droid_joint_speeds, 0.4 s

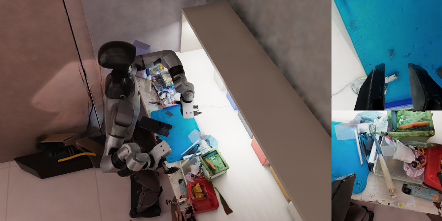R joints 14 -38 -65 -49 10 77 84, 172 -273 153, 74 32 -59, 39 -92 0, 81. L joints -102 30 -94 4 -52 65 -44, 269 30 43, -3 1 -100, -100 6 3, 21. Camera 101 -850 1196, 5 62 -78, 100 -8 0

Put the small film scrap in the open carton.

[0.00, 0.00, 0.00, 0.00, 0.00, 0.00, 0.00, 0.00, 0.01, 0.00, -0.01, 0.01, 0.01, -0.01, 0.00, 0.74]
